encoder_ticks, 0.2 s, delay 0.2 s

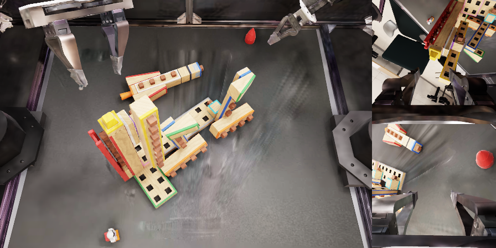R joints -74 9 30 54 63 -65, 283 -227 106, -19 70 -69, 70 -40 -59, 49. L joints 24 -5 -3 -42 101 53, -4 134 356, -66 -17 -73, 61 -69 -39, 53. Camera -254 2 729, 41 0 -91, 1 -100 0
1208,2147,2394,2658,2764,1313,49,2323,1990,2009,1567,3196,2652,53

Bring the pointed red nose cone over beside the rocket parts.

1181,2252,2321,2696,2697,885,49,2136,1732,2199,1838,3124,2249,54
